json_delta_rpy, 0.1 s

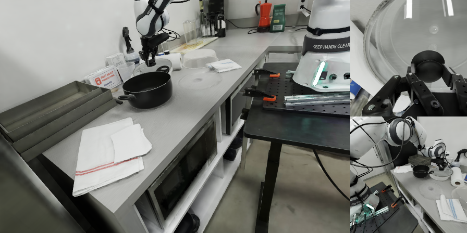R 806 -200 118, 22 -18 -96, 28 95 -12, 47. Camera 117 724 439, 46 -71 -54, -88 -44 -17

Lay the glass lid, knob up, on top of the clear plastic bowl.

{"arm": {"position": {"x": 0.5, "y": 0.7, "z": -0.4}, "rotation": {"roll": 0.4, "pitch": -0.1, "yaw": 0.1}, "grip": 0.08}}
